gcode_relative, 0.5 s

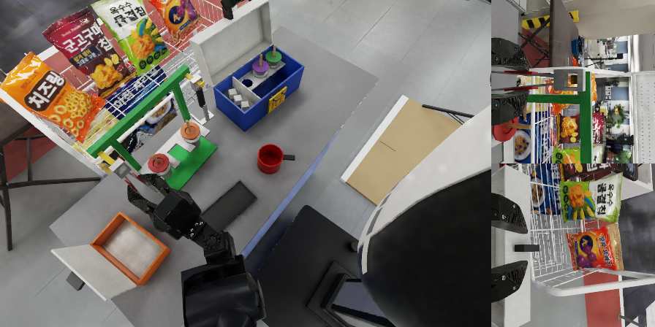R 642 -298 280, 69 -9 -71, -13 -99 0, 40. L 515 204 169, 98 4 -21, 3 -100 -3, 28. Camera 197 207 704, 26 -33 -91, -79 -62 0

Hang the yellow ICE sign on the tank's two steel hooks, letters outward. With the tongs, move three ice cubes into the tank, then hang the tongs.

T1 G91 G1 X17.4 Y-3.0 Z-23.1 A0.0 B0.0 C0.0 S40.0
T2 G91 G1 X22.7 Y0.1 Z-7.6 A0.0 B0.0 C0.0 S25.1
